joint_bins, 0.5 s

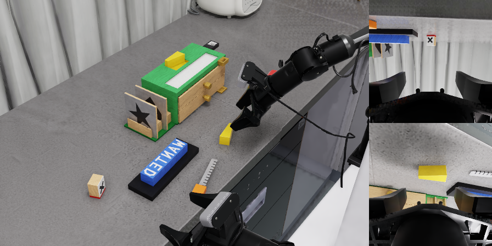R joints 49 84 -53 -26 28 42, 290 -56 79, 57 27 -77, -42 91 1, 85. L joints 0 0 1 7 12 -9, 184 303 105, 99 2 -14, -2 100 -3, 89. Camera -188 752 806, 49 -60 -63, -78 -63 0

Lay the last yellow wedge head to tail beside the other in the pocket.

129 128 127 128 130 129 244 128 128 128 128 128 128 255
